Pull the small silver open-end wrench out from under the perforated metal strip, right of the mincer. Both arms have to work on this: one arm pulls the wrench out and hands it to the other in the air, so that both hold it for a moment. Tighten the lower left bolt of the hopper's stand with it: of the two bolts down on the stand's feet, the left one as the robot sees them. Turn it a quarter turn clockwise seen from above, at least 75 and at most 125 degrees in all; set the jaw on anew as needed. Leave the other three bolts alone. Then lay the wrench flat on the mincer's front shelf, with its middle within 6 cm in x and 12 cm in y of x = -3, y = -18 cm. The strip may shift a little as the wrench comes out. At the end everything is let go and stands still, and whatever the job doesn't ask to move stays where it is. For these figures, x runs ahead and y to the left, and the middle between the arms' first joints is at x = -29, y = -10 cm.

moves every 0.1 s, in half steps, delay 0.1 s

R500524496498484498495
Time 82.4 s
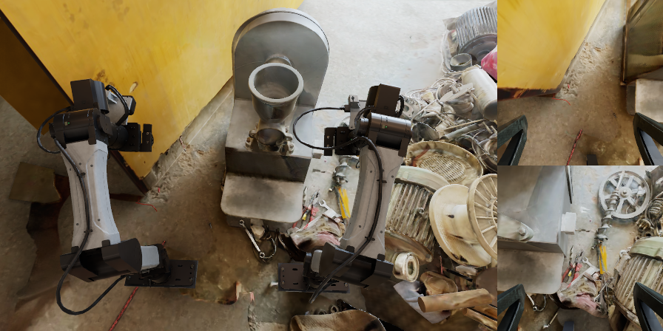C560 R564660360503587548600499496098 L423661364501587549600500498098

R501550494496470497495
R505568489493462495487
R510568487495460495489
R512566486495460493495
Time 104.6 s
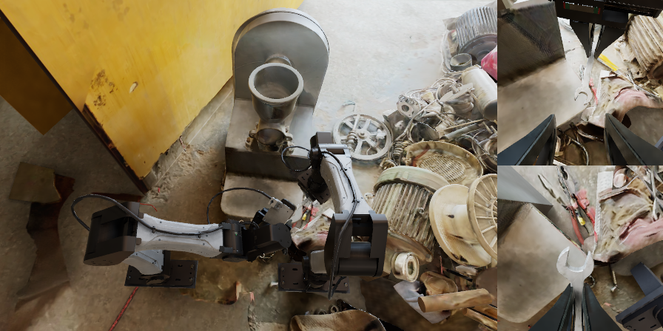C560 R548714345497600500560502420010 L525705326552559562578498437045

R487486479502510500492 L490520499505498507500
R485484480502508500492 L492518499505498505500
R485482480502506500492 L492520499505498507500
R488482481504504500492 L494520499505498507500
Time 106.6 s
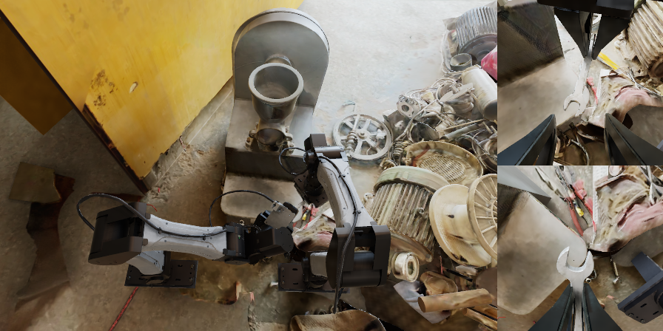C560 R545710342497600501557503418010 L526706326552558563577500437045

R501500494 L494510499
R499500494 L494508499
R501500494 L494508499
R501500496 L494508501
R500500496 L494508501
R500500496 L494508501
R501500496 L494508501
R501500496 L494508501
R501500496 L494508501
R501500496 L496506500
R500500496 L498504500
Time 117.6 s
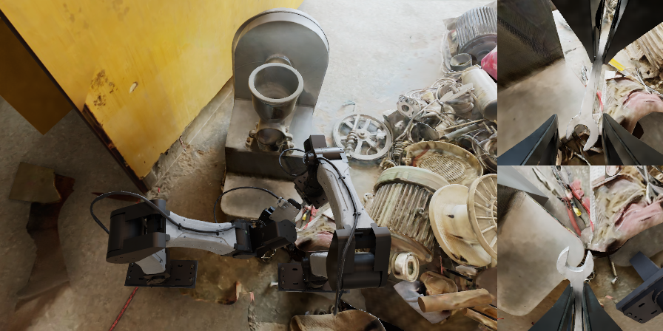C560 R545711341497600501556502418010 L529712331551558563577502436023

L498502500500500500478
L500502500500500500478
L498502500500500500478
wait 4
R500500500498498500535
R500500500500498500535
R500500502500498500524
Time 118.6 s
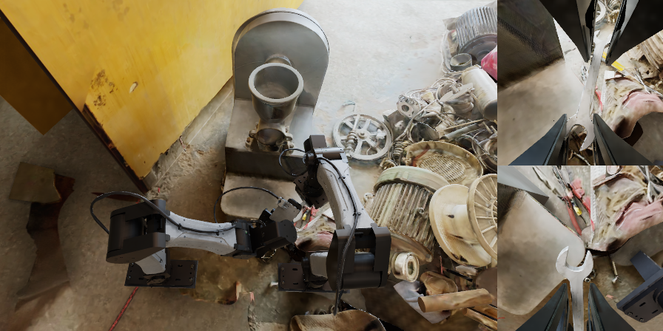C560 R545711341497600500557502418043 L529712331551558563577502436024

hold
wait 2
R500486502
R502472500502500500500
R502460504
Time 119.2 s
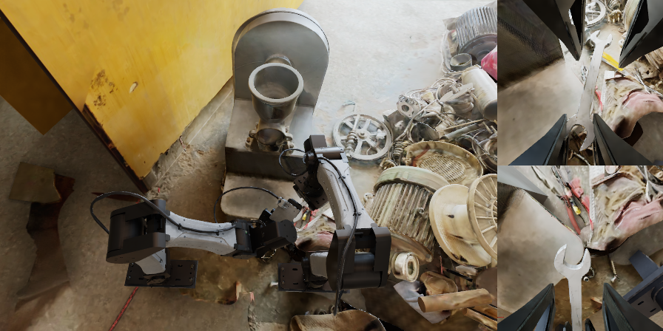C560 R545710340497600499557501418044 L529712331551558563577502436024

R503454506506498501500
R509450507504494501500 L474498503496506502490
R515450506504490500500 L448496504493510505490
R521456509504486500500 L429482511493512505490
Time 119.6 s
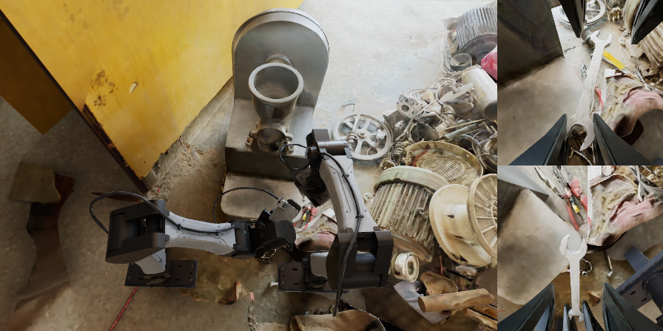C560 R546703340497600499558501419044 L528713331551560562576502435024

R525466509504482500500 L423468526494508503490
R527474509502482500500 L429470527496508500490
R527478509500482500500 L429474525498508502490
R529480508500482500500 L424478523496510502490
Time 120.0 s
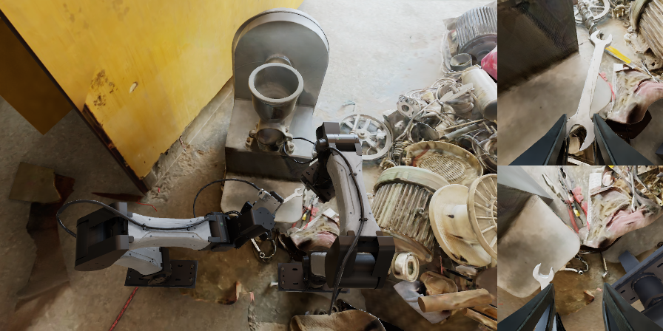C560 R550696341497600501564502423044 L514708335553561559574501433024

R529482508500484500500 L426478523496510502490
R529480506500484500500 L428476523498510500490
R529480508500484500500 L430476523498510502490
R529482508500486500500 L434480520498510502490
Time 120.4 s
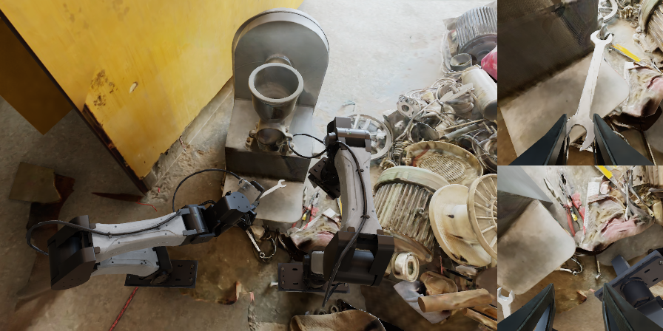C560 R555693342497600500569502428044 L501704341552562559574501433024

R527484509500486500500 L440470522500510498490
R527484507500488500500 L444462521502510498490
R523486505500490500500 L454462518501510496490
R523488505500492500500 L454458520503510496490
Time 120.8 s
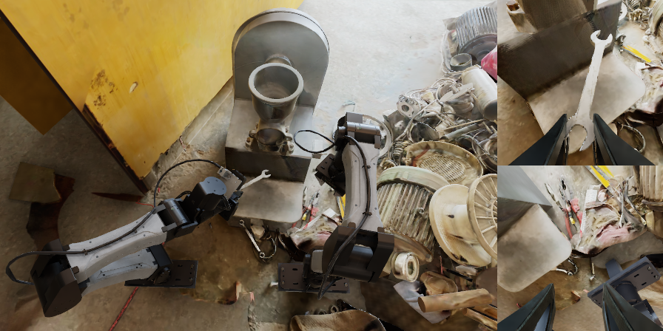C560 R559690343497600500573502431044 L489699346552561560575501434024

R521490507500492500500 L453448524505510495490
R517492508 L466448520505510493490
R515494506 L469452528505510495490
R515494506498496500500 L462466537502508498490
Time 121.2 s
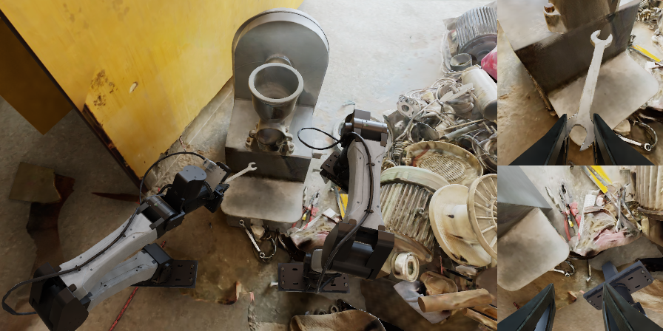C560 R561688343497600501575503434044 L480696351551561560576501435024

R511496505 L471472530500506498490
R509496505 L484472530502506498490
R508496503 L490470533506504497490
R508496503500498500500 L485470540506500497490
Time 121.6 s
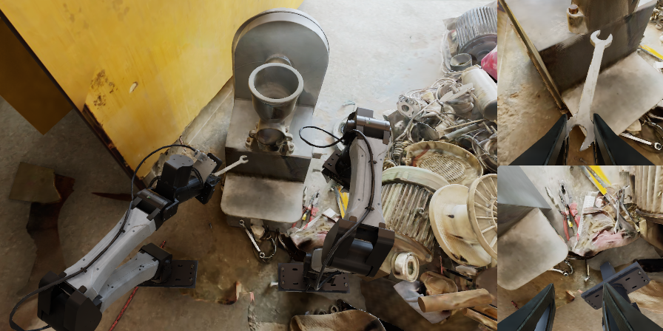C560 R562688344497600500576502435044 L474696357549563560577501436024

R508498503 L489468538508500497490
R506500503 L496466529507502495490
R506498503 L497468527507500495490
R506498503 L497470527508500497490
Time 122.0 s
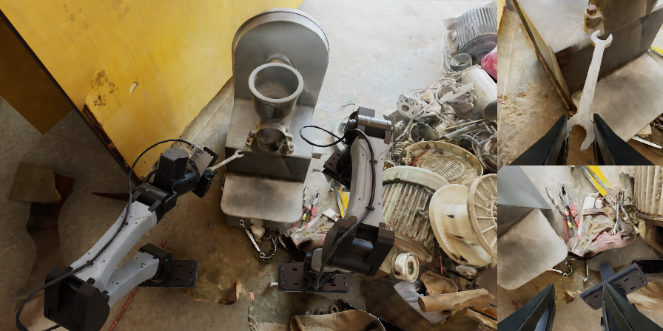C560 R562687344497600500576502436044 L472696360547563562578502438024

R508498503 L497470527506498497490
R508500501 L495470527506498497490
R506500501 L497470525508498497490
R506498501 L495470525508498497490
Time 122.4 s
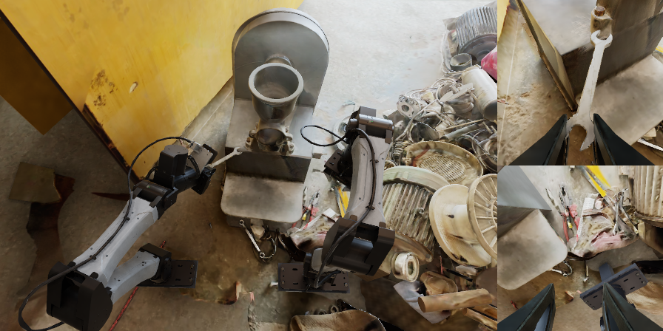C560 R563687344497600500576502436044 L471696363546563562579503439024

R508498501 L495470525506496497490
R508498503 L495470523506496497490
R506500503 L498470518505498495490
R504500501 L498470516507498495490
